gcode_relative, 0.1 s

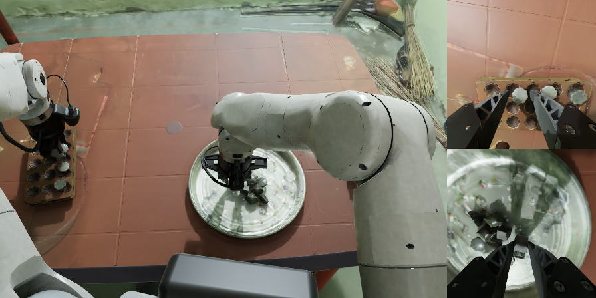R 425 35 23, 0 0 -100, -15 99 0, 25. L 435 474 54, 0 0 -100, -95 -32 -1, 39. Camera 5 2 856, 51 7 -85, 14 -99 0

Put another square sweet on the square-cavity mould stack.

T1 G91 G1 X-0.2 Y-0.5 Z5.1 A0.0 B0.0 C0.0 S0.0
T2 G91 G1 X-0.5 Y-0.5 Z6.8 A0.0 B0.1 C0.0 S39.9
